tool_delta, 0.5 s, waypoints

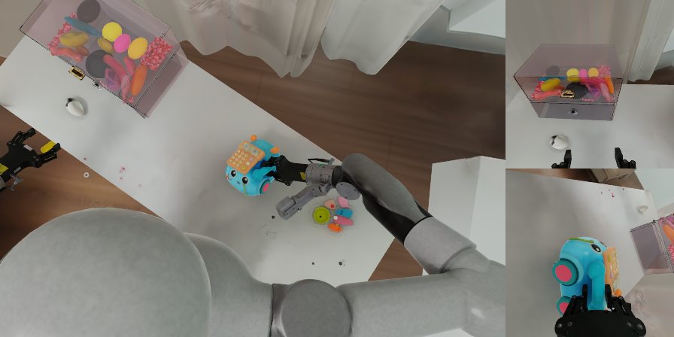R 47 971 104, -75 64 16, -38 -62 69, 27. L -531 867 164, 41 57 71, 86 0 -50, 69. Camera 1123, 0 99 11, 100 0 0

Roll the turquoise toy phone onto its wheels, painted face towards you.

R489470513484510463473
